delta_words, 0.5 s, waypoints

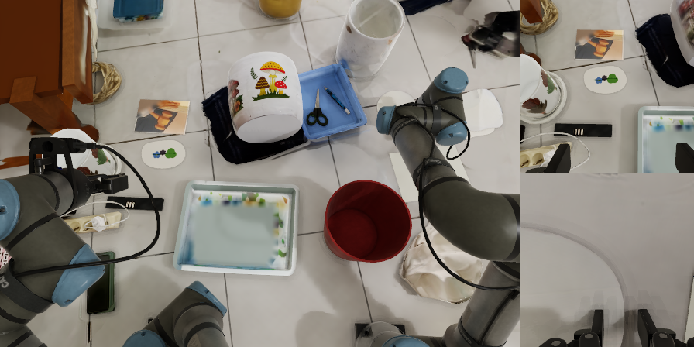R 467 1096 526, 0 100 0, 22 0 -98, 32. L -360 686 234, 1 89 47, 100 0 -3, 88. Camera 1117, -3 94 33, 100 4 0

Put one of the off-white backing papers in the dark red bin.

R down 5 tipaway 0 close 1
